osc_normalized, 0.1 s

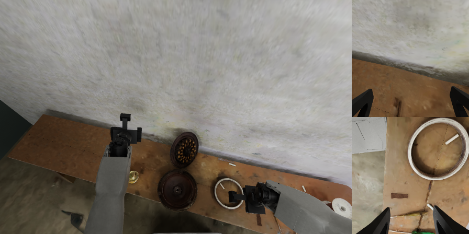R 289 -256 202, 0 1 -100, 99 -10 0, 50. L 595 294 333, 78 9 -62, 1 -99 -13, 89. Base. Camera 162 59 1063, 57 0 -82, 0 -100 -1

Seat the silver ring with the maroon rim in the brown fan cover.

[-0.021, 0.009, -0.104, 0.002, 0.008, 0.090, -0.10, 0.000, 0.000, 0.000, 0.000, 0.000, 0.000, -0.98, 0.000, 0.000, 0.000]
